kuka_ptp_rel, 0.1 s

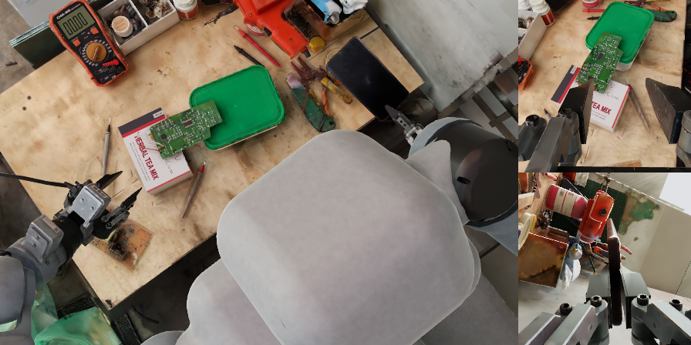R joints -113 70 34 70 -86 -10 80, 149 -344 120, 97 16 15, -20 38 90, 9. L joints 94 -18 -39 -124 -33 16 47, 309 144 268, 19 -74 -65, -97 -22 -4, 43. Camera 52 57 1368, 12 -9 -99, -61 -79 0

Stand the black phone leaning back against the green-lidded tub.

R: PTP_REL {A1 0.45, A2 -0.30, A3 -0.31, A4 0.67, A5 -2.37, A6 -2.81, A7 -0.13}
R: GRIP(0.0)
L: PTP_REL {A1 -7.63, A2 -1.57, A3 6.14, A4 0.76, A5 2.10, A6 0.88, A7 2.90}
L: GRIP(43.0)
